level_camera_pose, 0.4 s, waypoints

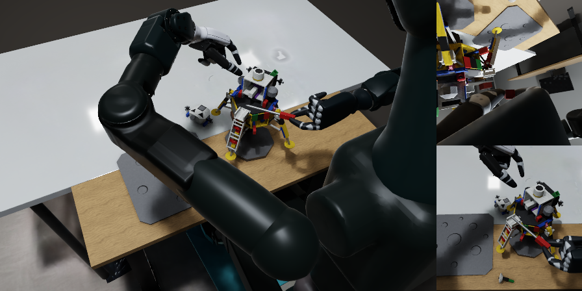R 177 637 600, -89 44 11, -24 -24 -94, 11, tips -32 66 213, -23 95 206, -28 67 143, -46 80 131, -69 89 130. L 55 581 722, 73 68 -8, 1 10 99, 41, tips 6 62 219, 0 122 214, 16 73 153, 34 84 140, 58 94 142. Camera 901, 0 78 63, 100 0 0
R544659400411544511476476406011t500500500i500500500m500500500r500500500l500500500 L514645430573568492501510599041t500500500i500500500m500500500r500500500l500500500

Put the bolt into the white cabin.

R559667403416547527463489408000 L519649437575567498498505600047t500501500
